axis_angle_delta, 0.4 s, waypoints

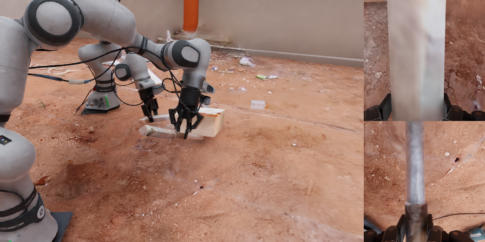R 466 -205 214, -22 -46 -86, 92 -39 -2, 31. L 326 153 87, 24 -23 -94, -31 -94 15, 67. Camera 448 -923 676, 2 87 -49, 100 -3 0

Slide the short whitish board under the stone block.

right position: 1.0 2.6 3.2; rotation: -0.96 0.26 0.03 5.5; gripper: 0.0
left position: 0.0 0.0 0.0; rotation: -0.11 0.98 -0.15 0.1; gripper: 2.8
